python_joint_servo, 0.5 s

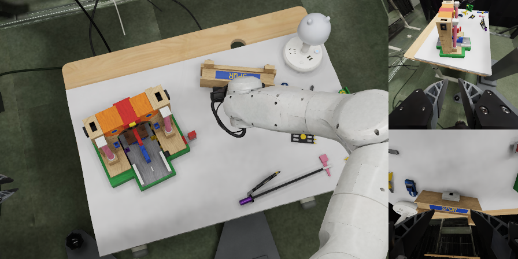R joints -9 -48 -36 -80 -49 -3 38, 525 -277 137, 48 -16 -86, 21 98 -6, 75. L joints 61 -19 -44 -78 -26 -1 -65, 389 327 222, 15 -61 -78, -97 -24 0, 21. Camera 83 -37 1230, 31 -8 -95, -26 -96 0
right.servo_j([-0.153, -0.845, -0.636, -1.394, -0.849, -0.057, 0.657])
right.gripper.move(0.075)
left.servo_j([1.063, -0.334, -0.770, -1.354, -0.462, -0.014, -1.136])
left.gripper.move(0.021)

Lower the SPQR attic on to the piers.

right.servo_j([-0.286, -0.899, -0.568, -1.262, -0.806, 0.033, 0.634])
left.gripper.move(0.022)
